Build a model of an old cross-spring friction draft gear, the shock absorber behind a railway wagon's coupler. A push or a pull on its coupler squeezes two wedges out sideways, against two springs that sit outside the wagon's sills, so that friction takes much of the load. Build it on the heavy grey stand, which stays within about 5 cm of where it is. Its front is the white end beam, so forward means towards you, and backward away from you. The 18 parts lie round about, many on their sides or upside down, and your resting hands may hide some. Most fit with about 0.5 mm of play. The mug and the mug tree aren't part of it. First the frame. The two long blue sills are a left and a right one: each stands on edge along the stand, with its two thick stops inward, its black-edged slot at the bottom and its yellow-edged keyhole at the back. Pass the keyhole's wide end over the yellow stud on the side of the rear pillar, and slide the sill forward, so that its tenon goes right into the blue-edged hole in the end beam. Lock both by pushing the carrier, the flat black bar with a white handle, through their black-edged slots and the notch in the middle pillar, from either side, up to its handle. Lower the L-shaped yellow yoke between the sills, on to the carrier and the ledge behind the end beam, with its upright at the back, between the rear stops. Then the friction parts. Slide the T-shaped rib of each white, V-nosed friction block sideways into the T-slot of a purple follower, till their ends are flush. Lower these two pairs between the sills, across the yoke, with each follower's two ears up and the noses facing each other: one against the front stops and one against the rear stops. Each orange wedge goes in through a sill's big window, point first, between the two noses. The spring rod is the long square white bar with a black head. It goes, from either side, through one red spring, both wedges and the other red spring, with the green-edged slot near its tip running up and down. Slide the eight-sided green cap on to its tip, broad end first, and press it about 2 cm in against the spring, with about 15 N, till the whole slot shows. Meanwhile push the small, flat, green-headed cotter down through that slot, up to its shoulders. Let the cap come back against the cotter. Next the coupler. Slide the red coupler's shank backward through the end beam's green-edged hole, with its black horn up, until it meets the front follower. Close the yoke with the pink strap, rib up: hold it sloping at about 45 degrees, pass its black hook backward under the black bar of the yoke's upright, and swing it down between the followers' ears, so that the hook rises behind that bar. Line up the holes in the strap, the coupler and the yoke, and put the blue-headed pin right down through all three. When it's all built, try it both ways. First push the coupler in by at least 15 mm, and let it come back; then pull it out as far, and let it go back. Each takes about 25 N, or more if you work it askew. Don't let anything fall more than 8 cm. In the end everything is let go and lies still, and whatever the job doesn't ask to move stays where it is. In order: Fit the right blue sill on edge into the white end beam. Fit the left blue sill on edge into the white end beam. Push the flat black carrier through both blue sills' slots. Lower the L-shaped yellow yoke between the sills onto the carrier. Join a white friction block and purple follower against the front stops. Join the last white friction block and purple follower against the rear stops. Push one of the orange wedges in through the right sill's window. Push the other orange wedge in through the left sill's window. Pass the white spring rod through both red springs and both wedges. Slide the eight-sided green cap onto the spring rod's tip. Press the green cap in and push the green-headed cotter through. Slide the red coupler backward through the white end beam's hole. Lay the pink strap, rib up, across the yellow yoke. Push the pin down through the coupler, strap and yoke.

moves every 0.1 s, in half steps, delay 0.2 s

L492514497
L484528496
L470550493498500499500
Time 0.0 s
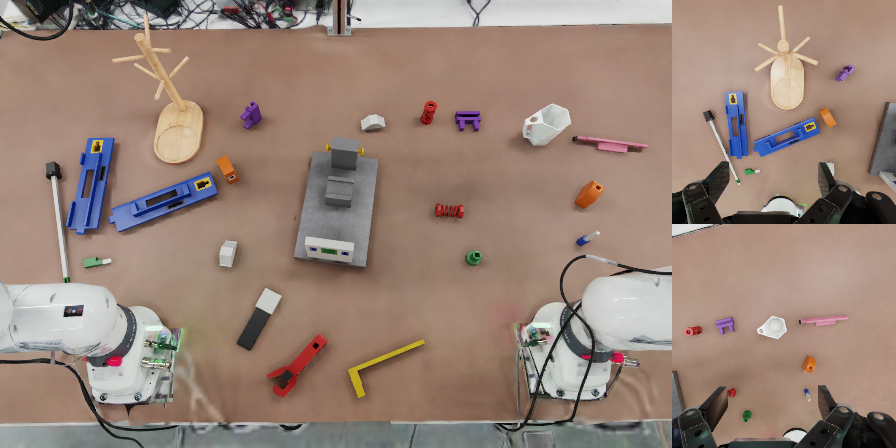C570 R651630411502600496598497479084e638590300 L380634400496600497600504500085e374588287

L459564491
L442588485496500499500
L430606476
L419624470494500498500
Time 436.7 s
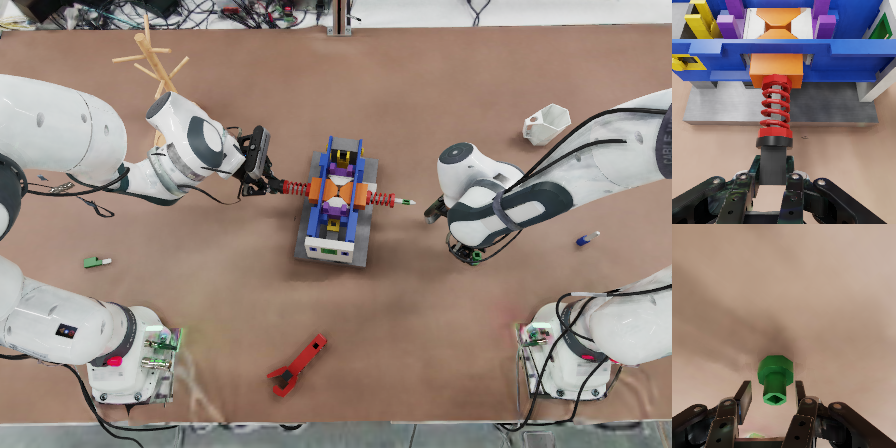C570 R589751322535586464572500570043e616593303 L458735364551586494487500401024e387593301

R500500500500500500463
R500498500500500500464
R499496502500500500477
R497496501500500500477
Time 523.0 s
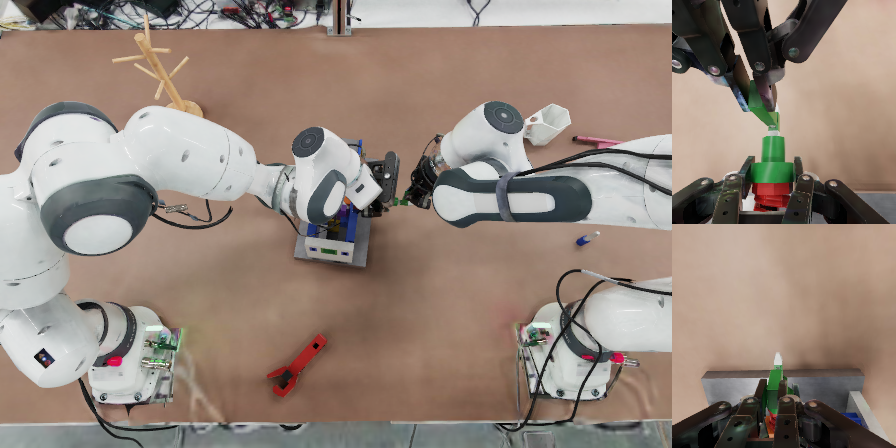C570 R541722353473596505486501401012e620588281 L530736354552585504484514402040e418612311

R507516494499500497490 L409544528501494513490
R508520490 L409544528501494513490
R508520490 L409544528501494513490
R508520490 L409544528501494513490
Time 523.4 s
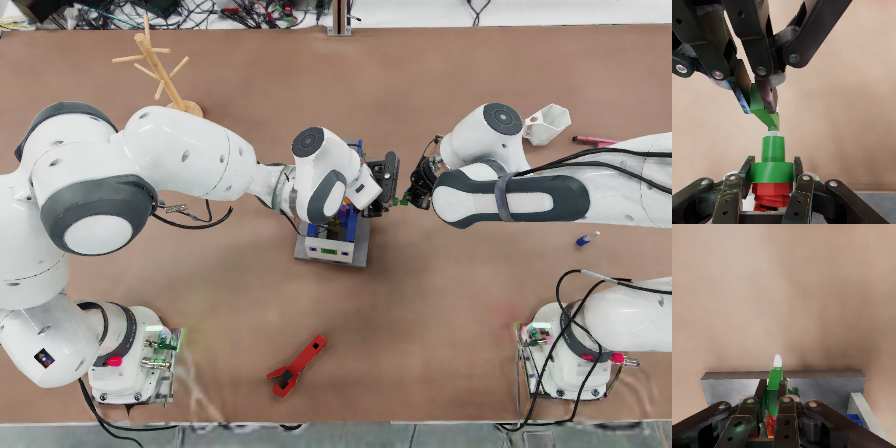C570 R541723353473596505486501401012e620588282 L530736354552585504484514402040e418612311

R507520492 L409544528501494513490
R507520492 L409544528501494513490
R507520492 L409544528501494513490
R509520493 L409544528501494513490
R509520493 L409544528501494513490
R510520491 L409544528501494513490
R505508498 L409544528501494513490
R501494503500500500490 L409544528501494513490
R501496503500500500520 L409544528501494513490
R502496501500500500520 L409544528501494513490
R502492501500500500520 L409544528501494513490
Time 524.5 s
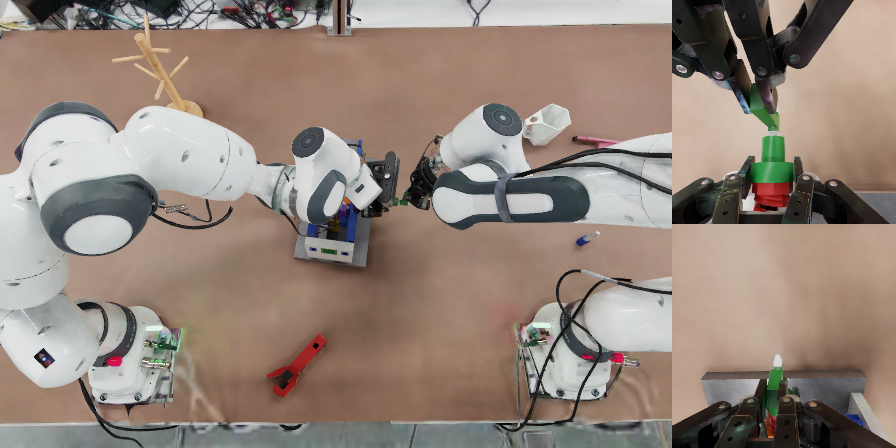C570 R541723353473596505486502401012e620588282 L530736354552585504484514402040e418612311

R502490501500500500511 L409544528501494513490
R506480500 L409544528501494513490
R509472499 L409544528501494513490
R511462498 L409544528501494513490
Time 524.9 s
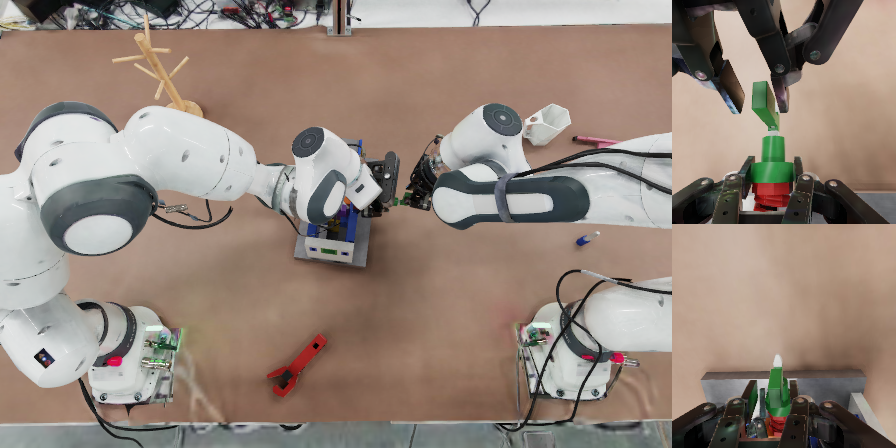C570 R541723353473596505486502401032e620588281 L530736354552585504484514402040e418612311

R514450497 L409544528501494513490
R518440496 L411546527501496513490
R521432495 L414546526501496513490
R524428494 L418544525501496513490
R522426491 L425542524502496511490
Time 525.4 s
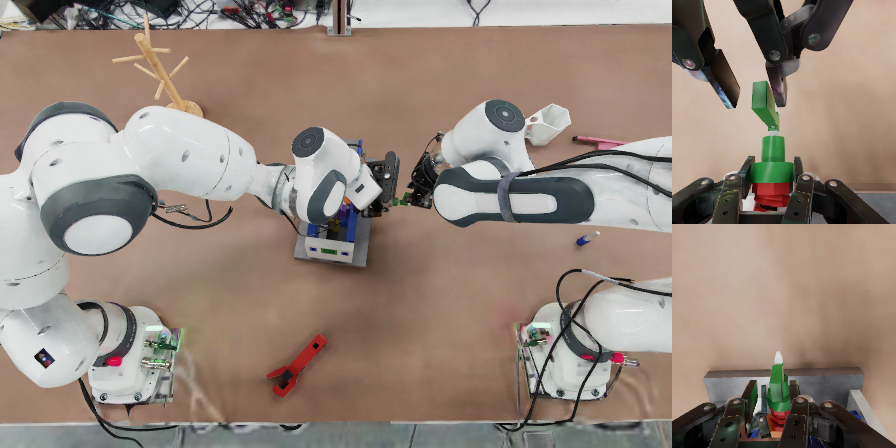C570 R542720353474596505485501401032e621588278 L530736354552585504484514402040e418612311

R521430490 L432538522502496511490
R519432490 L439534520503496510490
R517440489 L448532519501496509490
R514448490 L456528516502496507490
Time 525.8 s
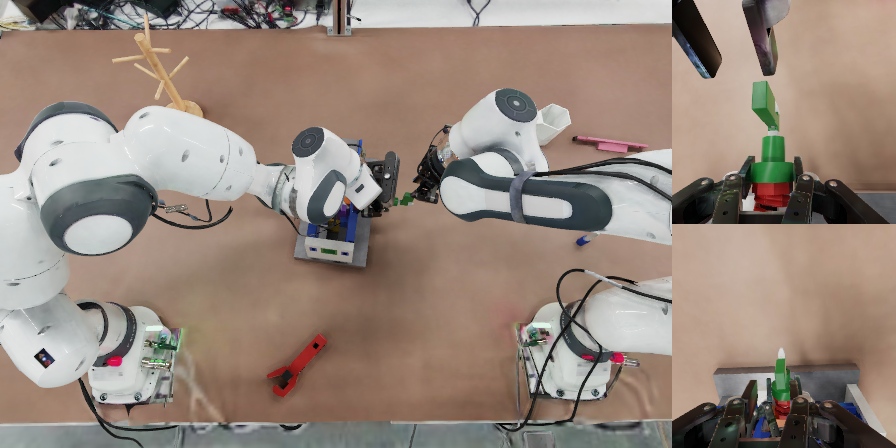C570 R544713353475597506484502401032e623588271 L530736354552585504484514402040e418612311

R510458489 L465524515502496507490
R508468490499494504500 L474520512502496505490
R506474489499494504500 L481518510502496505490
R504478489499494504500 L490516509
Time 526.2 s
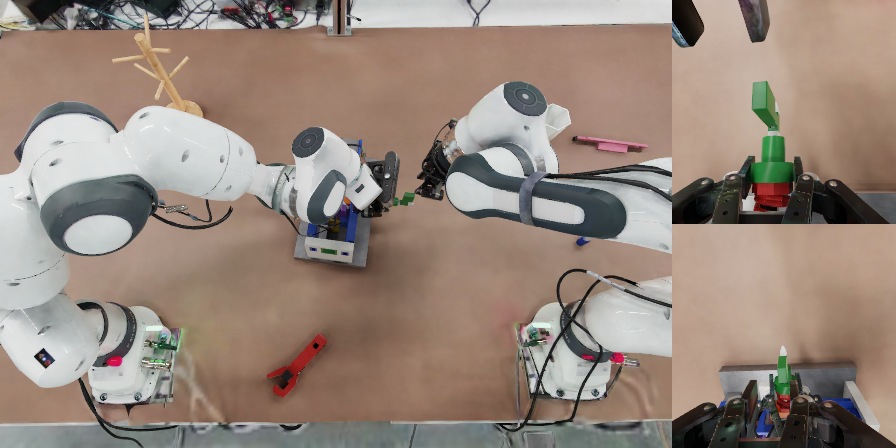C570 R546708353475597507484503401032e624588266 L531736354552585504484514402040e418612311

R503478491499496504500 L495514507501496503490
R503478491499496504500 L498514506
R505478491 L498512506501494503490
R504482495 L502510505501494503490
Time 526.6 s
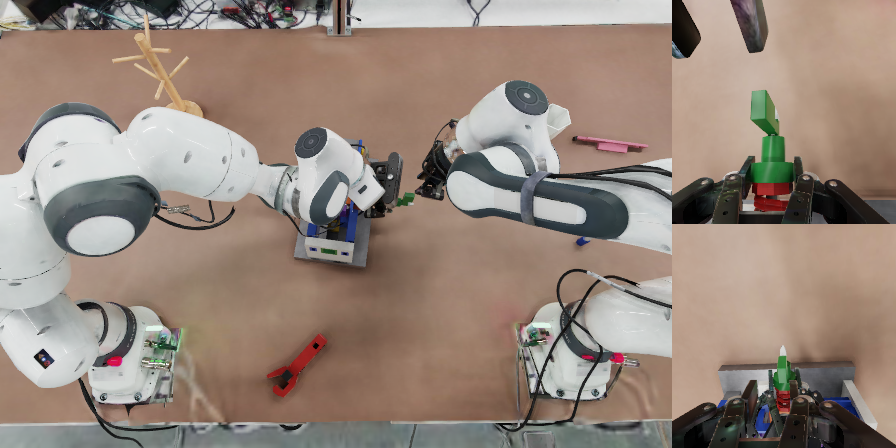C570 R546708353474596506484502401032e624588265 L533736354553585504483514402040e419613311

R503490497 L504510506501494503490
L509508503501494503490
R503506499 L511508504
R504510500 L514506503
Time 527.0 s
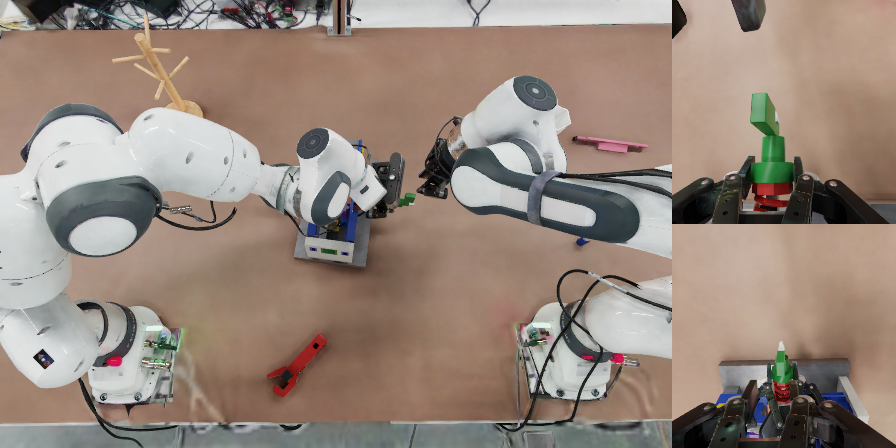C570 R546704352473596506486502401032e625588262 L534735354553585504483515402040e420613311

R504510500 L512506502
R502508501 L512506502
R499504502 L512506502
R499502504 L512506502
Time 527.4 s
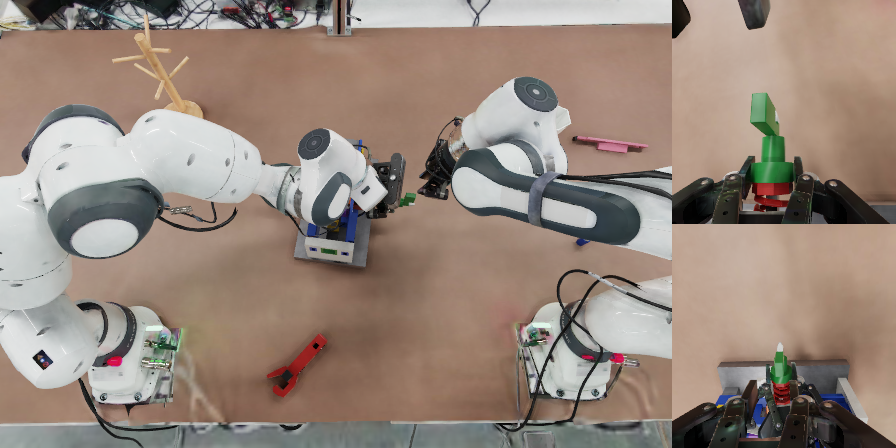C570 R546705352474596505486502401032e625588261 L534736354553585504484515402040e420613310

R496502505 L512506502
R496502505 L510506502
R496502505 L508504501
R496502505 L504504501
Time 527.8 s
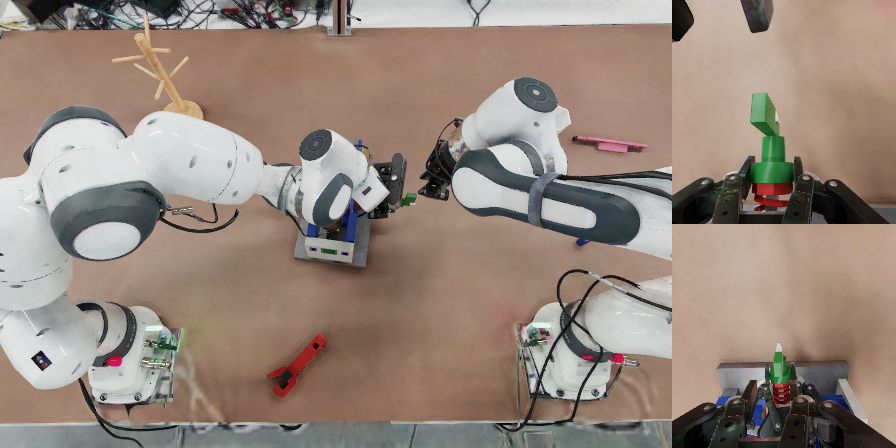C570 R547705351474596505486502401032e625588261 L534736354552585505484515402040e421613310

R497502503 L504504501
R497502503 L502504501
L502504501
L502504501
